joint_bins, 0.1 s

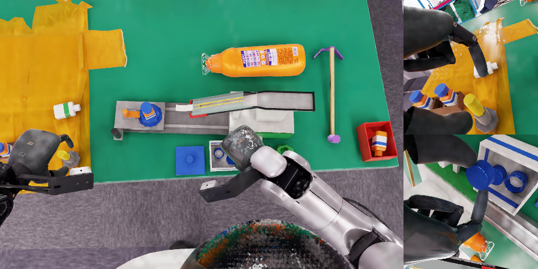R joints -19 -13 49 -101 64 50 15, 311 -73 65, 6 -1 -100, 80 59 4, 27, tips 26 125 113, 34 127 152, 23 95 76, -2 102 77, -25 106 74. L joints 12 50 -5 -116 -34 -29 5, 308 335 133, 6 -16 -99, -98 16 -9, 46, tips 48 -119 121, 49 -138 149, 20 -97 66, 0 -104 68, -17 -108 66. Camera 145 9 985, 24 0 -97, -1 -100 0

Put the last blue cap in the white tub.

128 128 129 130 129 125 127 59 128 128 128 128 128 128 128 128 128 128 128 128 128 128 128 128 128 128 128 128 128 128 127 128 128 128 128 128 128 128 128 128 128 128 128 128 128 128
